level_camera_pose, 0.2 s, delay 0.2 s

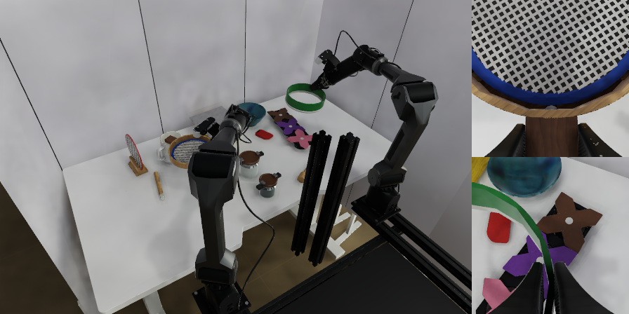R 291 616 1110, -59 71 39, 56 0 83, 6. L -69 707 801, -33 91 25, 57 -2 82, 30. Camera 848, 0 66 75, 100 0 0
R573654528441571539556500583006 L483677450467591525557498582030

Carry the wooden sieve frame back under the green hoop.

R573654528441571539556500583000 L491690445462591516540501592000
